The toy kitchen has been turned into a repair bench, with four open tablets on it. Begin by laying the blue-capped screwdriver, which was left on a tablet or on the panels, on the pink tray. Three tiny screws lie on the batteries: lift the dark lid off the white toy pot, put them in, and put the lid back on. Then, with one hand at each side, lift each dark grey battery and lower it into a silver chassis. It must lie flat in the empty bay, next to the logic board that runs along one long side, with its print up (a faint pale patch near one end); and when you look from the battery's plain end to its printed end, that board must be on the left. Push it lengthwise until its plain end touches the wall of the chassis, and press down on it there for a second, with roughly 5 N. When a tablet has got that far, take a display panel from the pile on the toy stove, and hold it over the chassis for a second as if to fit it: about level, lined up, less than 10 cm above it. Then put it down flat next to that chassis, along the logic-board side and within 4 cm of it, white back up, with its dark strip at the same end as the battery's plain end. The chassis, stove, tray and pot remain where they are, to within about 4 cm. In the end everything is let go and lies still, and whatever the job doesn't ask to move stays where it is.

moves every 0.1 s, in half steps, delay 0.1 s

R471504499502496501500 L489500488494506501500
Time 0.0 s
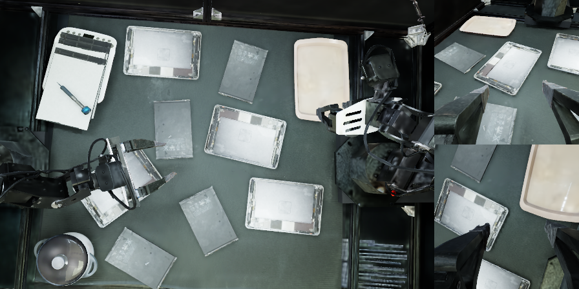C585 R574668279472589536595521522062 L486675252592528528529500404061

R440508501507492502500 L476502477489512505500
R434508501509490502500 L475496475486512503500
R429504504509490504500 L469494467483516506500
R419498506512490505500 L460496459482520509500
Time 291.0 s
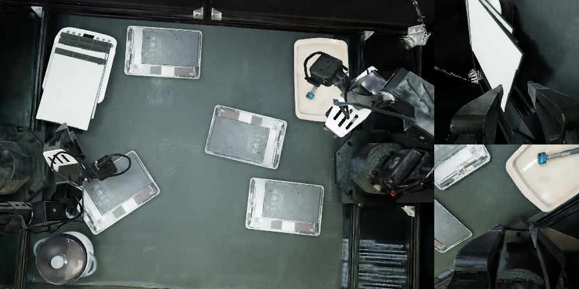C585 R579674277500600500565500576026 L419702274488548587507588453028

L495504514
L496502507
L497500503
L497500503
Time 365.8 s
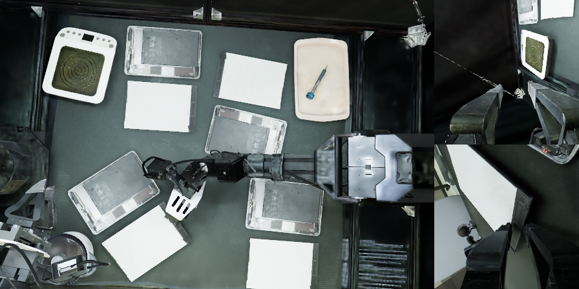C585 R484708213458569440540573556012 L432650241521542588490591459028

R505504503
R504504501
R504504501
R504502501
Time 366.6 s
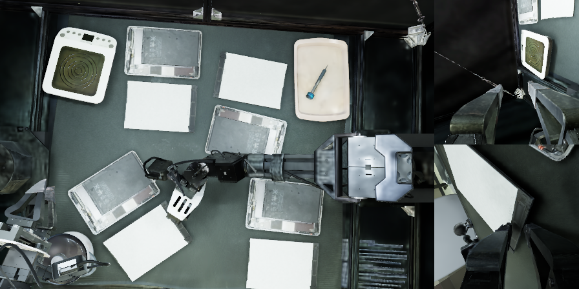C585 R485708213459569441540572557012 L432650241521542588490591459028

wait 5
R498498500507500494514
R498498500516500490500
R494494501523500486508
R495496503529498484500
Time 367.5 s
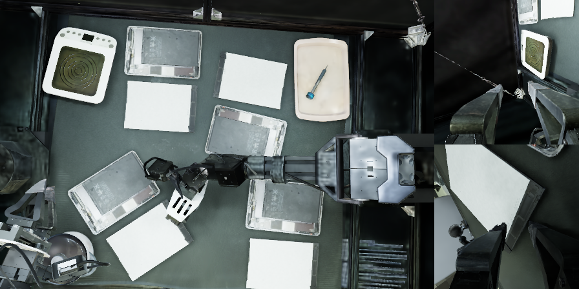C585 R486709214464576446546565561024 L432650241521542588490591459028

R497492511526498487500
R500488516524498490500
R504456522508500500500
R504424524492500510500
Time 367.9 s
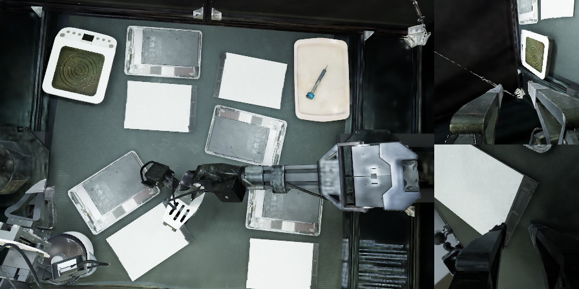C585 R488708215472585457549552570024 L432650241521542588490591459028

R510390530487502512507
R515378544487504507507
R520368546493504504509
R522368544497504503506
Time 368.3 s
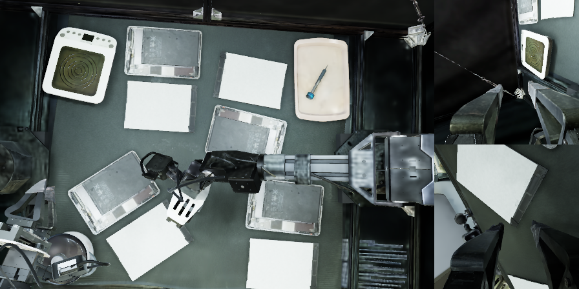C585 R491688221467581451545559567033 L432650241521542588490591459028

R521382540498504500507
R514392538499504502505
R503430528
R494462516
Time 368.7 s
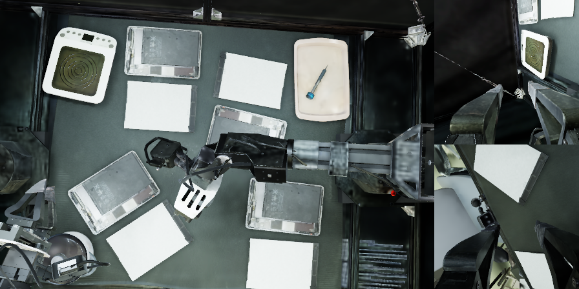C585 R496671226467581451546559566039 L432650241521542588490591459028

R488484509
R487488507
R489492507
R493496506
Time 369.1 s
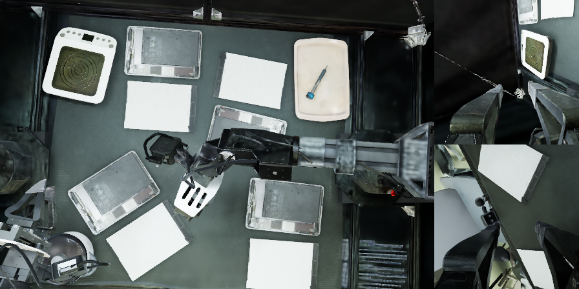C585 R495669227466580451546560566039 L432650241521542588490591459028

R497500503
hold
hold
hold
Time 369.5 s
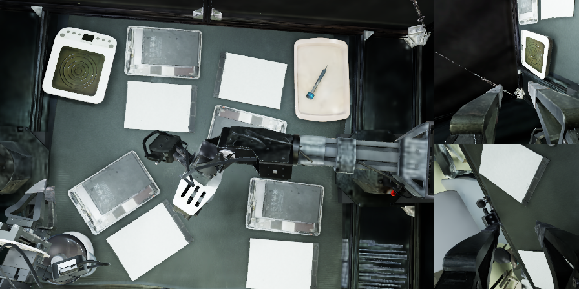C585 R494669227466580451546560566039 L432650241521542588490591459028

hold
hold
hold
hold
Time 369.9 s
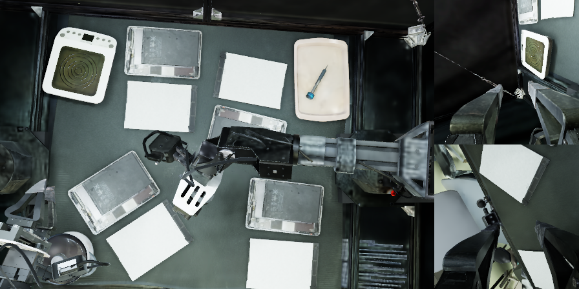C585 R494669227466580451546560566039 L432650241521542588490591459028

hold
hold
hold
hold
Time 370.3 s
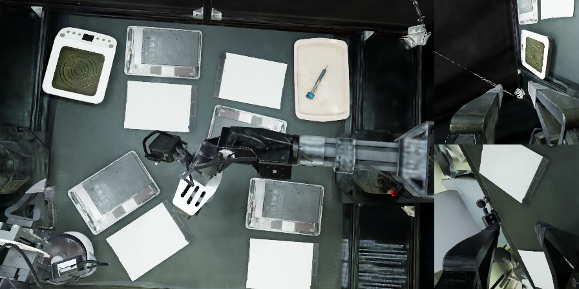C585 R494669227466580451546560565039 L432650241521542588490591459028

hold
hold
hold
hold
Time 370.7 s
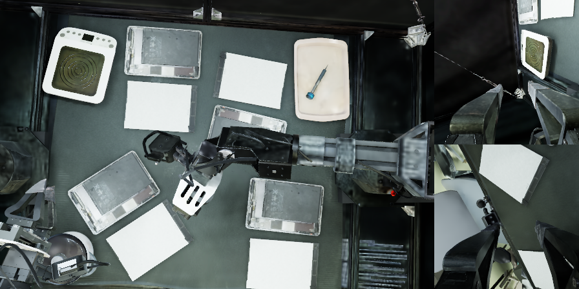C585 R494669227466580451546560565039 L432650241521542588490591459028

done
